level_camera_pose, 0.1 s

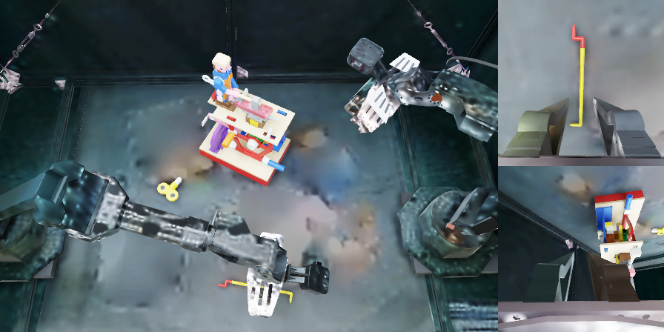R 209 730 508, -49 78 40, -62 1 -79, 17. L 37 916 197, 3 100 -1, 17 0 99, 29. Camera 961, 1 89 45, 100 -1 0
R552683377451578540438501421017 L509729299503600499517500599029

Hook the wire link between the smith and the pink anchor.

R552682377451578540439502421017 L508735299500600500517500599029
